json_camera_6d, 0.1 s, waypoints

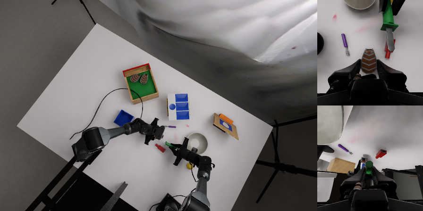R 80 240 1075, -66 -25 71, -41 91 -6, 17. L -11 177 1136, 41 36 84, -38 90 -21, 42. Camera 1187, 0 -19 -98
{"right": {"position": [0.080, 0.240, 1.075], "rotation": [0.627, 0.330, 0.706, -0.410, 0.910, -0.061], "gripper": 0.017}, "left": {"position": [-0.011, 0.177, 1.136], "rotation": [0.829, 0.236, -0.506, -0.382, 0.901, -0.206], "gripper": 0.042}}

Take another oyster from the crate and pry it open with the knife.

{"right": {"position": [0.080, 0.241, 1.076], "rotation": [0.631, 0.321, 0.706, -0.401, 0.914, -0.057], "gripper": 0.000}, "left": {"position": [-0.012, 0.178, 1.151], "rotation": [0.834, 0.240, -0.496, -0.380, 0.902, -0.203], "gripper": 0.000}}
